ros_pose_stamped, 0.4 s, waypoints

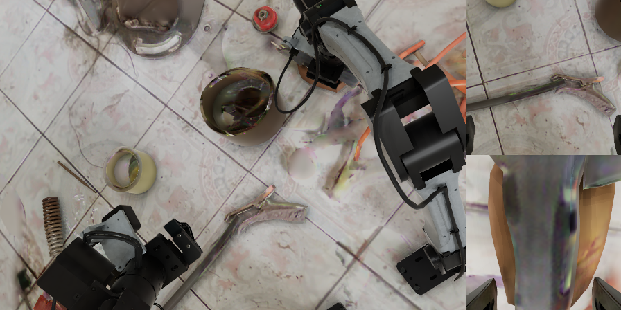R 430 -226 63, 8 4 -100, 41 -91 0, 66. L 276 208 310, 45 0 -90, 0 -100 0, 98. Camera 118 -82 868, 34 17 -92, -53 -77 -34
right_pose: {position: {x: 0.4302, y: -0.2256, z: 0.0625}, orientation: {x: -0.976, y: -0.212, z: -0.045, w: 0.010}}
right_gripper: {position: 0.0659}
left_pose: {position: {x: 0.2760, y: 0.2078, z: 0.3101}, orientation: {x: 0.974, y: 0.002, z: 0.229, w: 0.002}}
left_gripper: {position: 0.0982}

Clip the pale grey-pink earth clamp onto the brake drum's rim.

right_pose: {position: {x: 0.4230, y: -0.2264, z: 0.1292}, orientation: {x: -0.976, y: -0.212, z: -0.039, w: 0.012}}
right_gripper: {position: 0.0658}
left_pose: {position: {x: 0.2760, y: 0.2077, z: 0.3101}, orientation: {x: 0.974, y: 0.002, z: 0.229, w: 0.002}}
